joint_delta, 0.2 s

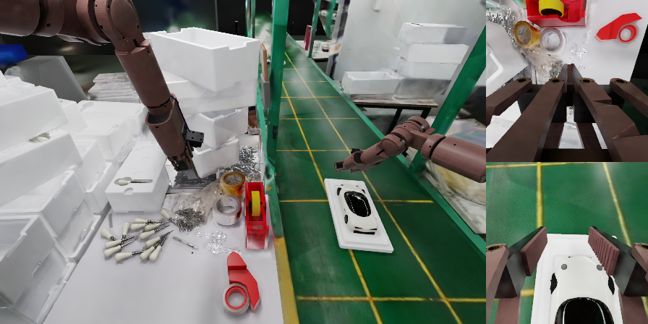R joints -22 56 25 -49 53 50 39, 757 -403 95, 63 -6 -77, -9 -100 0, 50. L joints -72 95 84 -85 -14 -59 -109, 474 118 324, 22 -11 -97, -97 -4 -22, 0. Torso joints 85. Base. Camera 58 -2 675, 79 0 -61, 0 -100 0

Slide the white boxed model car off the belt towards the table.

R501492491524508478498501
